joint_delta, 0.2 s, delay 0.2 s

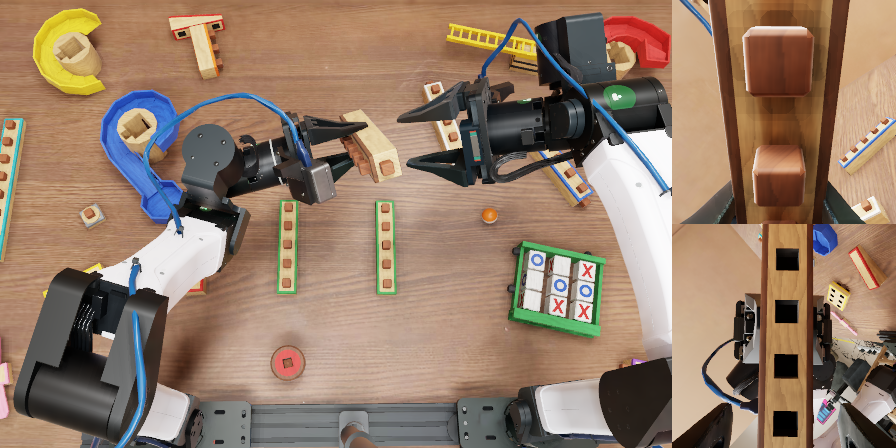R joints 8 91 88 -64 -63 68, 316 -59 322, 7 90 -42, -69 -26 -68, 51. L joints -17 95 42 59 59 37, 340 -3 275, 25 -97 6, -71 -22 -66, 32. Camera 26 42 910, 31 -2 -95, -1 -100 2

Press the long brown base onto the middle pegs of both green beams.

R501495496498503498500 L557413426546499423468
